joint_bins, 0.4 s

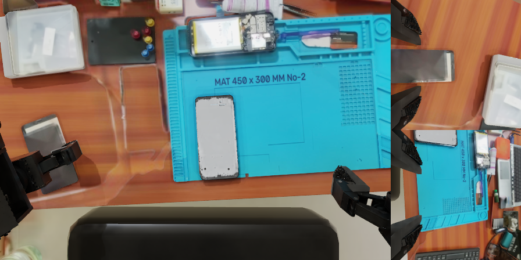R joints -18 -64 80 -114 -85 1 -48, 256 -251 143, 42 0 -91, 0 -100 0, 82. L joints -10 43 -56 -74 92 16 36, 268 303 9, 20 7 -98, 32 -95 0, 82. Camera 298 21 703, 2 0 -100, 0 -100 0

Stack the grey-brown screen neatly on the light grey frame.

128 128 128 128 128 128 128 255 127 123 127 137 125 127 123 255
